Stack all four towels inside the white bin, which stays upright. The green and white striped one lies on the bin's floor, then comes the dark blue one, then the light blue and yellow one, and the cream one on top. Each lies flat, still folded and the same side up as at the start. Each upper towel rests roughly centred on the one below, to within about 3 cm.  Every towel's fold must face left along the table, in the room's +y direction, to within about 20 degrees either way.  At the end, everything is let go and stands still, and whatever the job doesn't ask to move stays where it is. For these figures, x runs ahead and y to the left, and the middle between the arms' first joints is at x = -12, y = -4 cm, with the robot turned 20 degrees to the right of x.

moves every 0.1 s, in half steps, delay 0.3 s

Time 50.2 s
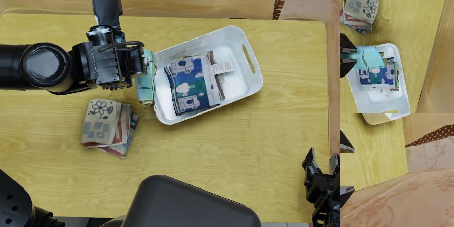C581 R599745265516558580598501480051e569699142 L489714309517597516597480514010e395655283

hold
hold
hold
hold
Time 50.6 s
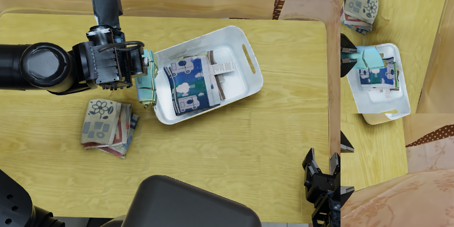C581 R599745265516558580598501480051e569699142 L489714309517597516597480514010e395655283

hold
hold
hold
hold
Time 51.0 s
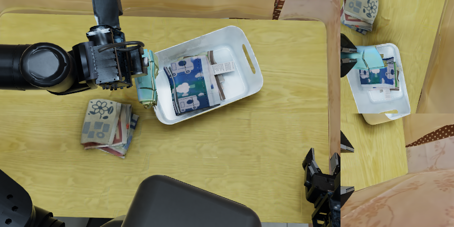C581 R599745265516558580598501480051e569699142 L489714309517597516597480514010e395655283

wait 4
R490500509496496501495
R480500518492494500495
R455494546482486503491
R433492564474480505494
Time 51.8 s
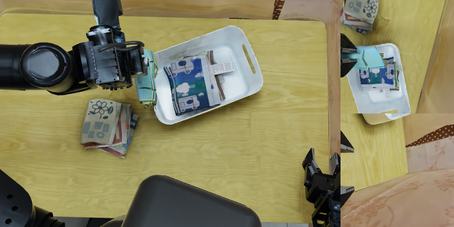C581 R599746265515559579598501481050e570701145 L489714309517597516597480514010e395655283

R420478593472474506491
R411476604469472507494
R408470617469472507492
R403468621469470509494
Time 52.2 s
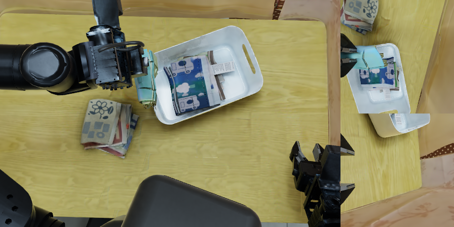C581 R586749273503576565600503493041e577708161 L489714309517597516597480514010e395655283

R408486609457470508500e616430737
R393486621446466509500e586408769
R390484633445466505500e544392785
R396484641447466502500e504372781
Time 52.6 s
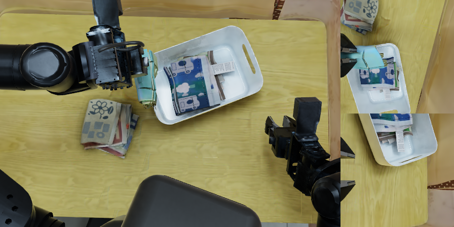C581 R568748288488585552599509507033e586710195 L489714309517597516597480514010e395655283

R412498631460474499500e469376731
R425514610472480497500e450388676
R451530570489488497500
R472544535497494497500
